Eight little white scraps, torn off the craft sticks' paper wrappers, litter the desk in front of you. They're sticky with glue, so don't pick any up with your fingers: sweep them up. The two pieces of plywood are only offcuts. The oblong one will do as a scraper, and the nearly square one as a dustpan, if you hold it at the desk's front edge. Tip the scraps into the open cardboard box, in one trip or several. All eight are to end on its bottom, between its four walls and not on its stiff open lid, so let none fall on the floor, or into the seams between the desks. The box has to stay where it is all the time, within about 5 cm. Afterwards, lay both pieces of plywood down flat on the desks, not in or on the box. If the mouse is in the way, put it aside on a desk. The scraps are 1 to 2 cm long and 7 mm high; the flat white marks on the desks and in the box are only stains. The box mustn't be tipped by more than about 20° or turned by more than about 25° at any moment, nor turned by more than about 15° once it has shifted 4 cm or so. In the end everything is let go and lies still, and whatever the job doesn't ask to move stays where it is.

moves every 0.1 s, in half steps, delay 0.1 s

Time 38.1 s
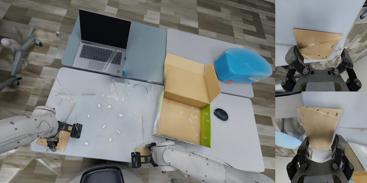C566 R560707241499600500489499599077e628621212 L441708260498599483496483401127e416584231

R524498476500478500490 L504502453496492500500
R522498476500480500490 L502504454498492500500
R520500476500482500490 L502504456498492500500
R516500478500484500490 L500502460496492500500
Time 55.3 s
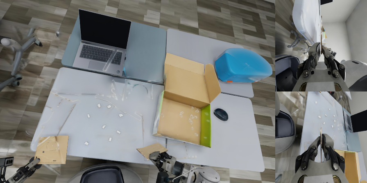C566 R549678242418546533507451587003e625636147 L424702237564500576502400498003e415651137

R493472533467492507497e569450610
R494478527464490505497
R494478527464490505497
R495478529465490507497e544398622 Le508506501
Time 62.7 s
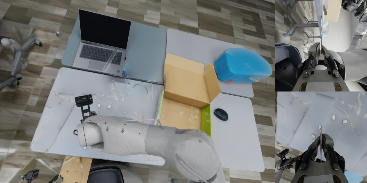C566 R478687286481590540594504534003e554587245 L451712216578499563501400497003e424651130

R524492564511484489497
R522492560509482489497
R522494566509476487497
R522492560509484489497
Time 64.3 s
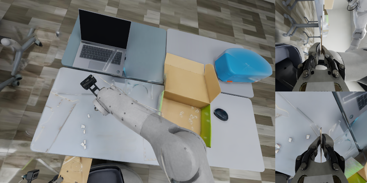C566 R490691318484587546569476568003e549594245 L451712216578499563501400497003e424651130

R503512506
R501512506
R501510508
R499506506
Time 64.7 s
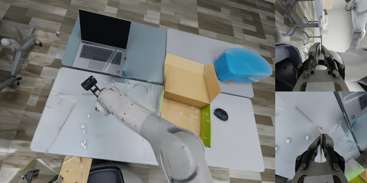C566 R491693318484587546569476569003e549595245 L451712216578499563501400497003e424651130

R498500504
R498498504
R498496504
R498496504
R496496504
R496496504
R498496502
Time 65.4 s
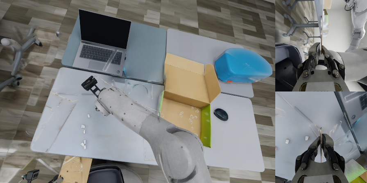C566 R491694319484587546569476569003e549596245 L451712216578499563501400497003e424651130

hold
R498498502
R499496506
R499496506
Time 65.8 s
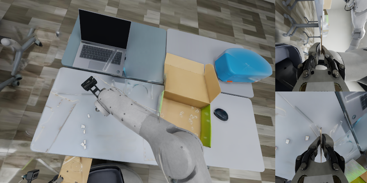C566 R490694318484587546569476569003e549596245 L451712216578499563501400497003e424651130

R498496504
R498496502
R498496502
R485496489
R469494475
R452494456
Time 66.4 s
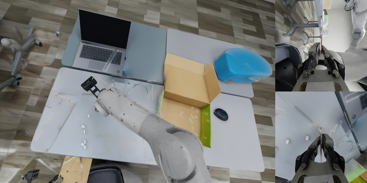C566 R490694317485587546569476568003e549596245 L451712216578499563501400497003e424651130

R443494449498498502497
R461494468e496506500
R463494467e500508500
R456498456
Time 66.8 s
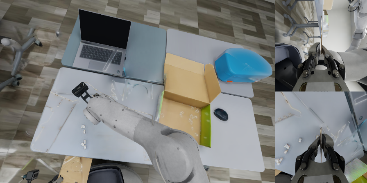C566 R481694309484587546568476569003e546595244 L451712216578499563501400497003e424651130

R460500462
R460500464
R456498460498500502497
R460498462e496514500
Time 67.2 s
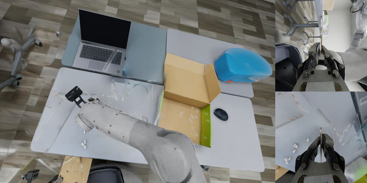C566 R473694301483588545569477569003e544596244 L451712216578499563501400497003e424651130

R464498461498488502497e506512503
R459500454498478504497
R454500438498466502497
R463496445500462502497
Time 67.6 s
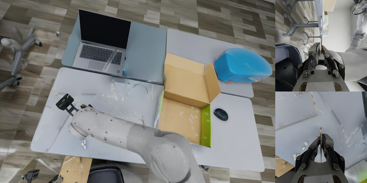C566 R467694293478588542561479577003e544597244 L451712216578499563501400497003e424651130

R469494447500460502497e516496504
R477496446500462500497e521500508
R478498440496462500497
R478498436496460500497
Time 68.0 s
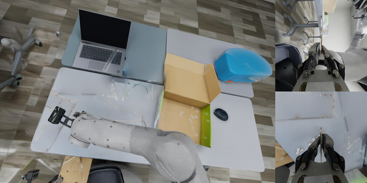C566 R461694280466588532533480592003e547595245 L451712216578499563501400497003e424651130

R487494443500462502497
R492496440500464502497e523496506
R494498434500478500497e519504506
R489498431496494502497
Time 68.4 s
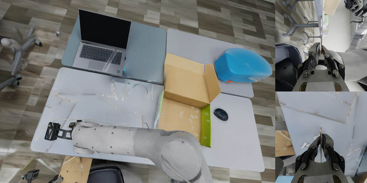C566 R459694270459588524513480597003e549594245 L451712216578499563501400497003e424651130

R489498447
R492498463
R493496465
R492496463
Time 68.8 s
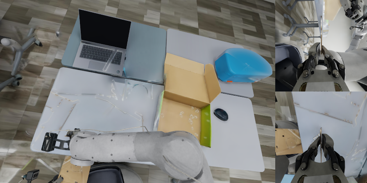C566 R458694260459588522512481598003e549595245 L451712216578499563501400497003e424651130

R493494471e504512504
R494494480e506514503
R492498481
R494498482
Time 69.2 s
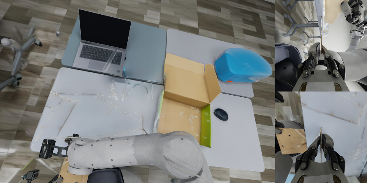C566 R458694254459588522512482598003e550596246 L451712216578499563501400497003e424651130

R495498484
R495498484
R495498484498500500497
R495498486
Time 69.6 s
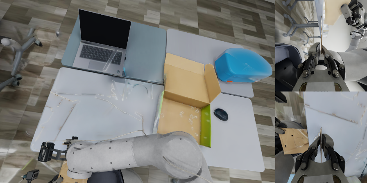C566 R457694252459588522512482598003e549596246 L451712216578499563501400497003e424651130

R495496492e504510502
R498498496e506510503
R496498498
R496498500
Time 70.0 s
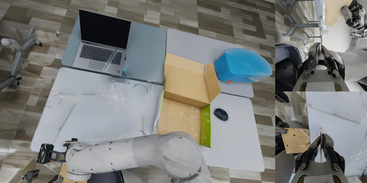C566 R457694250459589521512483598003e550597246 L451712216578499563501400497003e424651130

R496496502
R496496502
R496496502
R498496502
R498496502
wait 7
R496500482 L490500501
R495500464498500500497 L480500502
R493502450 L484502502
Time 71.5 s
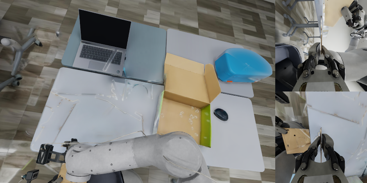C566 R457693249458588521512482598003e550598246 L450711216578499563501400497003e423651130

R495504450494498501497 L492502501
R495504448494498501497e498522502
R495502448e498524500
R495506448
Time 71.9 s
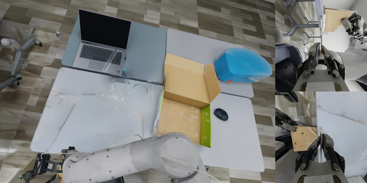C566 R456693239458589519512484598003e548600245 L449712216578499563501400497003e422651131

R495510452
R496510454
R494506454
R498476476496500500497e506506501
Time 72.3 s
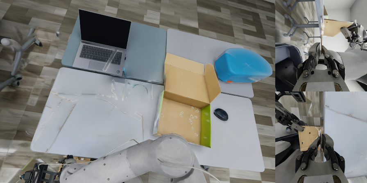C566 R455694232458589519512484598003e547601245 L449712216578499563501400497003e422651131

R504450498e523492506
R526450520496502500497
R549464526494502501497
R553478525494504501497
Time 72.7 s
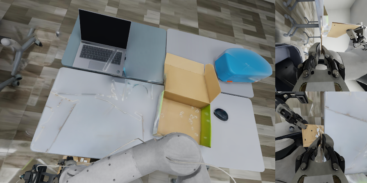C566 R460686233458589517513488598003e554599247 L449712216578499563501400497003e422651131

R554484523494504501497
R562486520492502501497
R563488524494504501497e579504505
R565490526494504501497e580508498
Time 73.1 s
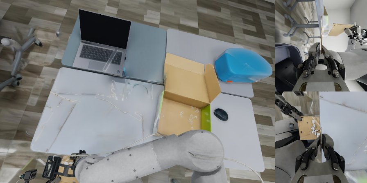C566 R471683239458590515516491598003e568597248 L449712216578499563501400497003e422651131

R562490520492504501497
R558490521492504501497
R537494513
R531496511496502500497
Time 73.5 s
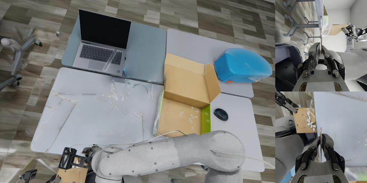C566 R482681243457590512518496598003e581597247 L449712216578499563501400497003e422651131

R531496509
R531496511496502500497
R525498508
R521498506496502498497
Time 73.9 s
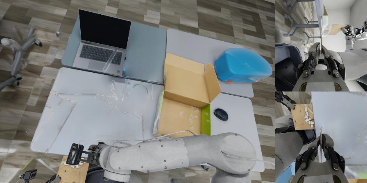C566 R486679245457590511519498598003e586597246 L449712216578499563501400497003e422651131

R518500504e520510496
R514500503e518510496
R512500501
R512498501498500500497
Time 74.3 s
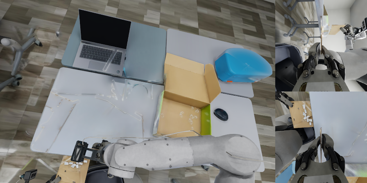C566 R490679246458590510520499598003e590597245 L449712216578499563501400497003e422651131

R512498503
R508500501
R504502500
R502502498
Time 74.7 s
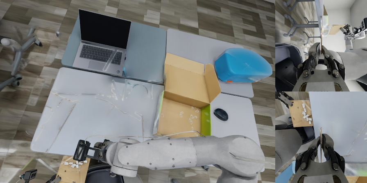C566 R491678247457590510520499598003e593597244 L449712216578499563501400497003e422651131

R502502498
R502502498
R502502498
R502502498
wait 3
R530500497505498510497 L498490496
R558498497512496519497 L493480493
R568500494512496519497 L491478491500500498498
R568498492512494519497 L494466501504500498498
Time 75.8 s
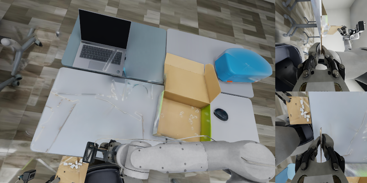C566 R498678246450585513518495598003e603598238 L448709216578499563501400496003e422650129

R570496493514494521497 L499452512506500497498
R566498494512496519497e596532411 L498450516506500495498
R562500492512498519497e587538401 L505460534502504498498
R562500492512498521497 L515470551500506500498
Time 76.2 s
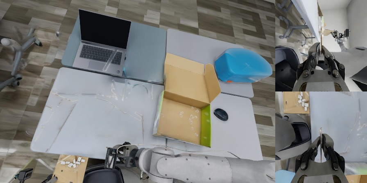C566 R513677246436574520514486598003e624603220 L448700219578495562499400494003e420648128

R565500490510496521497 L518466567502506500498
R542502494505498512497 L512478541
R540502498507500509497 L512480543502504500498
R548496495513496515497 L517480555500504500498
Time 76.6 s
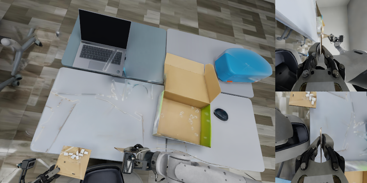C566 R522677245429566522513481597003e635608203 L450696228580495560499400493003e419650132

R564500496514498519497 L521470570502506500498
R542502498509500511497 L514480545
R540508496511502507497 L516482545500504500498
R541504492517498510497 L523482554498506500498
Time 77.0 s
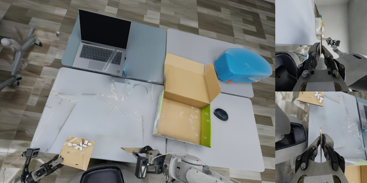C566 R531677244422557526513473595003e639611185 L453691239582495557498400493003e418652138

R551508489519500510497 L526472568502508500498
R536508495511502505497 L518480544
R529510489510502503497 L526484538500504500498
R529508487520502502497 L538484545498506500498
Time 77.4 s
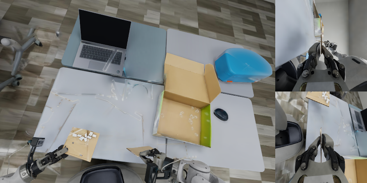C566 R538677242418548532513461591003e639613170 L458688250584495554498400494003e417656146

R535512487522504502497e495486448 L549472556502508498498
R521508490512502503497e498486474 L532482537502506500498
R519512488512502499497 L539488528500506500498
R521510488522504498497 L551488531498508500498
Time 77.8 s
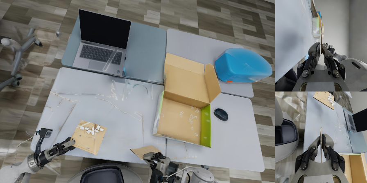C566 R543678240418543539514451586003e638612163 L465684257586495550498400493003e418658152

R520512482522504498497 L566480536500510498498
R513510485512502499497 L543486526
R511510487514504499497 L546490520500504500498
R517510486520504498497 L558492521498506500498
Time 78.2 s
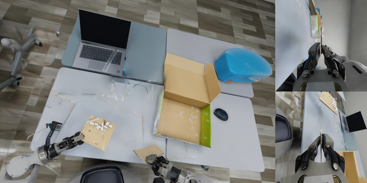C566 R546680238420537547515437576003e637610157 L475681263589495546498400494003e421661159

R518516480520504496497 L574482521500510498498
R515512487512504497497 L550488515502506498498
R513512485514502499497e500490500 L548492516500506500498e528512521
R515512485522502498497e502490504 L558494519498506500498
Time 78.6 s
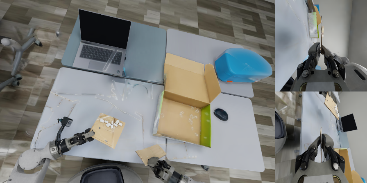C566 R548681236422533553516429568003e636610154 L486679266591495541497400494003e424662164

R516520478520502496497 L573482523500508498498
R511514485512502497497 L548490516
R511514487514502497497 L548490516500506500498
R513516487520504496497 L558492519500506500498
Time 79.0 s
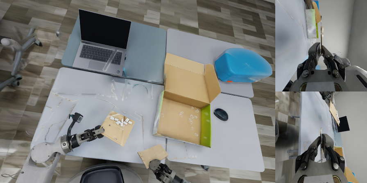C566 R551683233423527558515420558003e636609154 L496677270593495537497400494003e429664169

R515524485522504494497 L574486521500508498498
R509516489512502497497 L550492515500506500498
R507518491512502497497 L550492515500506500498
R509518491522502494497 L560494518498506500498
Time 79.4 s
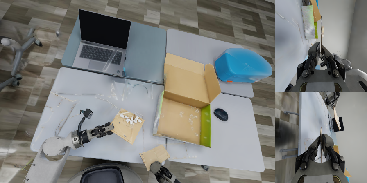C566 R553686232425520563514412545003e637611156 L508675274594494533496400494003e435665176

R511526485523502492497e505520530 L574488519498508500498
R507520489514502497497e502516516 L547492514e534500525
R503522490512502497497 L549494513500504500498e538500524
R505522491520502494497 L560496516498504500498
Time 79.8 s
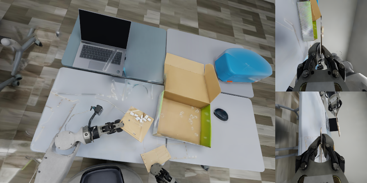C566 R554689230427515567512407534003e637614158 L519673276596495529496400494003e440664182

R507528491523504492497 L574492519498506500498
R506520495514504495497e475538450 L549494511
R506520497514504497497e468540441 L551498511
R508522497522504494497 L562502514498502502498
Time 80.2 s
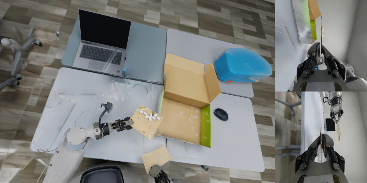C566 R555694228429509570508402521003e633623152 L530672280596495527497400495003e448663188

R509530493523504492497 L580496513
R506520495514504495497 L551496509498502502498
R506526497512504495497e460540460 L551498507
R506534495516502495497e448550457 L561502512498502502498
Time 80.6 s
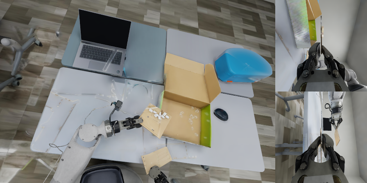C566 R556698227430504571504401510003e627630144 L541671282597496526497400496003e453662193

R510542497518504494497 L579496511498504502498
R506528499512504497497 L551498509
R502528500 L549500509497502506498
R502534500e469532489 L562506514495502511498
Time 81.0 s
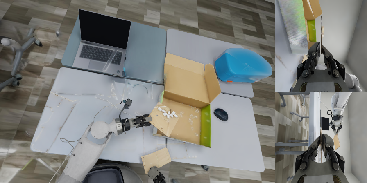C566 R557704226432499573502400501003e619638139 L553671284597499524499400497003e460658198

R502538498e463536487 L576498513495504511498
R504524504 L545498508497502506498
R504508504 L529506509492502517498
L531514513483500530498e499476536
